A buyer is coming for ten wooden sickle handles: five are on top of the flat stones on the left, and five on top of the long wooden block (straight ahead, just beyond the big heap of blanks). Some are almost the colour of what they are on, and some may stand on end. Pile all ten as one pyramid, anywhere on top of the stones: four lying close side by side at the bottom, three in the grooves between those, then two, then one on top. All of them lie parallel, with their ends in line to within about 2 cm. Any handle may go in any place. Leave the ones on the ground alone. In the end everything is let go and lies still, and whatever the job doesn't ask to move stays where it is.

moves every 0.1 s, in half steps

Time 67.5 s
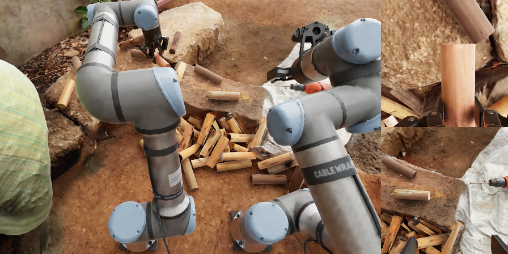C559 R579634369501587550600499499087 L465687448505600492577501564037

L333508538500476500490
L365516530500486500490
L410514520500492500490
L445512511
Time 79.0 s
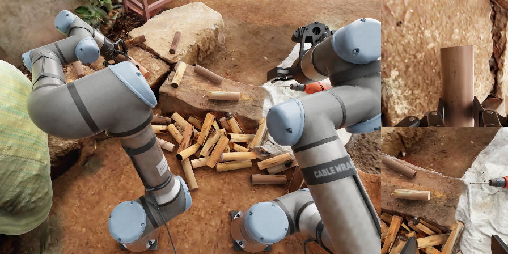C559 R579634369501587550600499499087 L433689448542586530558449564036

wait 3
L501512494502500502490
L500524488505502505490
L502538486507502507490
L502550484509502511490
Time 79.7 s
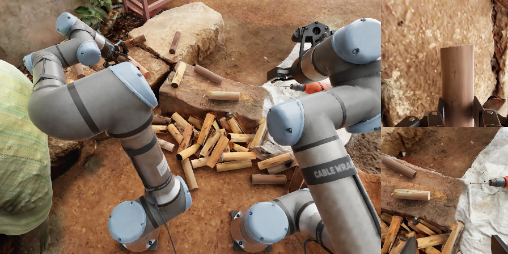C559 R579634369501587550600499499087 L433691447541586531559449563036

L505554489507500509490
L505554493507500507490
L508548497
L508542501
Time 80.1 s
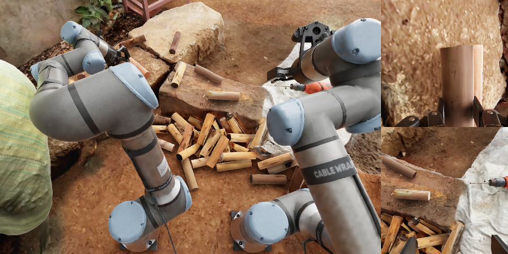C559 R579634369501587550600499499087 L433696446538586534561449561036

L508534501
L506530501
L506522501498500500514
L504516501498500500510
